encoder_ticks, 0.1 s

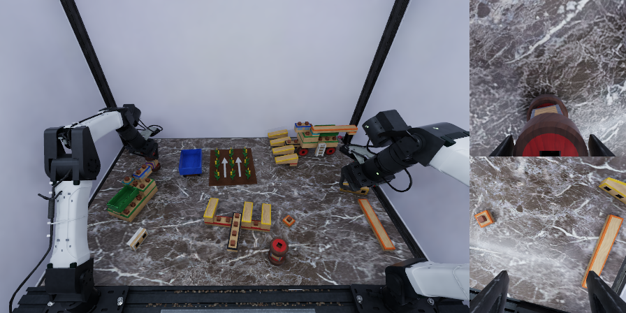R joints 19 64 65 -66 1 0, 241 -328 201, 39 11 -91, 27 -96 0, 63. L joints -2 135 120 -60 9 19, 521 372 74, 27 -17 -95, -34 -94 7, 63. Camera -179 3 660, 76 1 -65, 0 -100 -1
2265,2780,2786,1293,2056,2052,63,2028,3581,3416,1368,2155,2260,63

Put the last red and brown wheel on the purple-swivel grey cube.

2265,2777,2792,1288,2055,2053,64,2028,3576,3412,1372,2156,2265,64
